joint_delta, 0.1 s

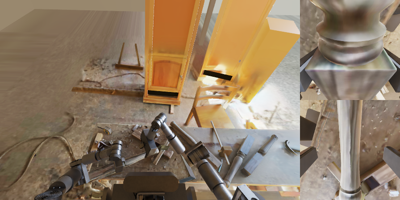R joints 160 -104 -123 -64 50 119 -54, 400 30 178, -9 24 -97, 94 35 0, 80. L joints -123 -83 161 -120 -43 128 -21, 326 224 86, -7 14 -99, -93 -36 1, 56. Camera -81 17 1211, 69 -2 -73, 0 -100 3

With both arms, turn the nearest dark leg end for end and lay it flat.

R493503497500497496497500 L500500500500500500501459
